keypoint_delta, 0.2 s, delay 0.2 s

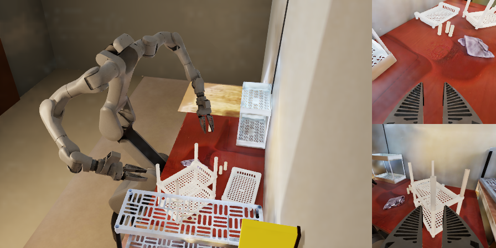R -212 1149 1225, 91 39 15, 16 0 -99, 50. L 157 1317 1845, 22 78 -58, -92 -3 -38, 47. Camera 1398, 0 56 83, 100 0 0

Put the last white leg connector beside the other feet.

R500500500499500504500500495 L518489549494498495505495494
